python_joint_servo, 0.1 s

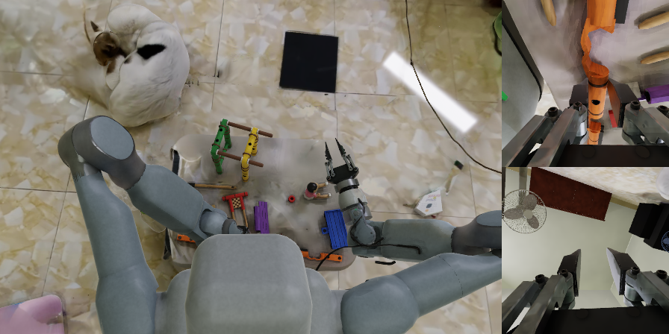R joints 33 22 -126 121 -141 -33 -65, 483 -252 185, 97 22 -4, -22 93 -30, 30. L joints -43 -73 115 -130 97 -22 17, 210 -13 14, 0 -35 -94, 99 -14 6, 20. Camera -4 -2 1285, 35 -1 -94, -1 -100 0
right.servo_j([0.571, 0.386, -2.196, 2.117, -2.456, -0.578, -1.138])
right.gripper.move(0.030)
left.servo_j([-0.744, -1.266, 2.003, -2.274, 1.694, -0.384, 0.303])
left.gripper.move(0.020)

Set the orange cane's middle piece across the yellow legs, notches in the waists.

left.servo_j([-0.756, -1.262, 1.998, -2.280, 1.688, -0.388, 0.297])
left.gripper.move(0.009)
